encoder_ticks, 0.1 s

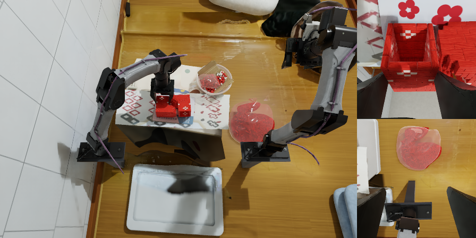R joints -12 85 110 -88 -6 -9, 271 -445 304, 46 1 -89, -1 -100 -2, 87. L joints -46 128 110 -80 5 -44, 235 104 72, -16 3 -99, -2 -100 -3, 62. Camera -240 6 991, 38 2 -92, 0 -100 -2
1912,3017,3304,1047,1982,1940,87,1529,3502,3298,1142,2107,1545,62

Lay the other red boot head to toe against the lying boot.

1912,3017,3304,1047,1982,1940,87,1529,3507,3316,1143,2115,1541,45
